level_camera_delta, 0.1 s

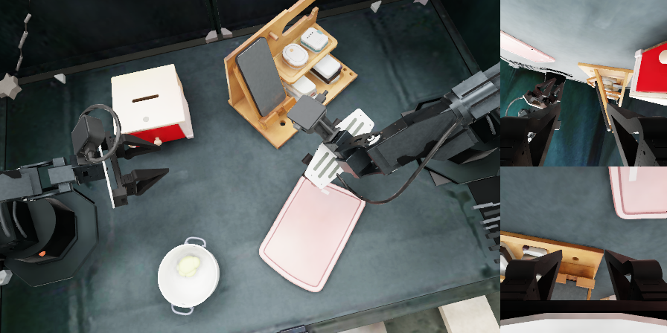R 111 583 232, -25 88 40, -65 15 -75, 51. L -200 544 199, 86 39 33, -43 22 87, 55. Camera 665, -4 95 32, 100 5 0

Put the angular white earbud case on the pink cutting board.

R497486536494500501499 L500500500
